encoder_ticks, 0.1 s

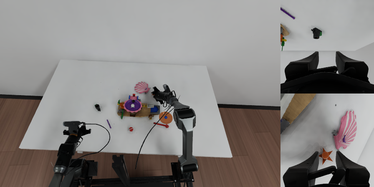R joints 10 127 -82 71 19 0, 537 -152 46, 60 37 -71, 54 46 70, 32. L joints -2 34 -14 6 21 -6, 216 314 175, 81 7 -58, -7 100 2, 33. Camera -156 -22 1053, 57 -2 -82, 1 -100 3
2159,3497,1117,2861,2263,2044,32,2025,2440,1883,2112,2285,1979,33

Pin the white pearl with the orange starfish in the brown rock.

2158,3521,1097,2870,2274,2031,32,2025,2440,1883,2112,2285,1979,33
